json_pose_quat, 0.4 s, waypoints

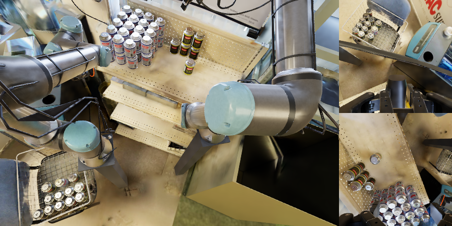R 363 -175 484, 25 22 -94, -51 86 6, 88. L 393 368 112, 3 26 -96, 79 58 18, 33. Camera -298 107 876, 45 -20 -87, -22 -97 11
{"right": {"position": [0.363, -0.175, 0.484], "rotation": [0.153, -0.259, 0.951, 0.072], "gripper": 0.088}, "left": {"position": [0.393, 0.368, 0.112], "rotation": [0.045, -0.441, -0.888, -0.125], "gripper": 0.033}}

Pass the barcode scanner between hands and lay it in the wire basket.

{"left": {"position": [0.294, 0.501, 0.027], "rotation": [0.164, -0.424, -0.881, -0.131], "gripper": 0.012}}
